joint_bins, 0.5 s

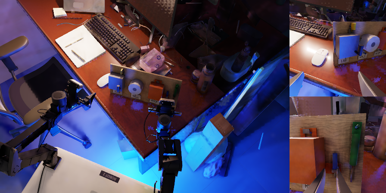R joints 22 111 47 60 8 3, 490 -131 114, 97 24 -8, 24 -97 -5, 20. L joints -2 57 31 11 13 -3, 354 249 181, 92 -25 -30, -22 -97 12, 88. Camera -153 -269 1244, 47 19 -86, 37 -93 0

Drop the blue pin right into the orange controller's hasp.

125 43 99 46 121 129 179 128 128 128 128 128 128 254
